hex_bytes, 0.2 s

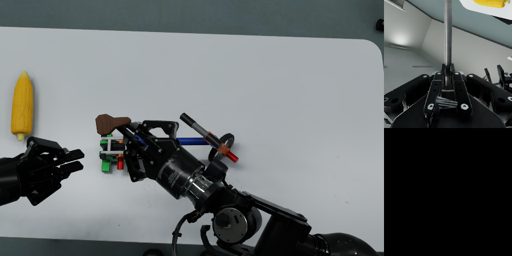R -122 720 228, -74 13 66, -56 43 -71, 12. L -213 748 171, 73 56 39, 22 -73 64, 24. Camera 1044, 0 95 30, 100 0 0

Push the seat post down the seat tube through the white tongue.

8AF86E90386C87690EFFF8037FC801800800800B5D
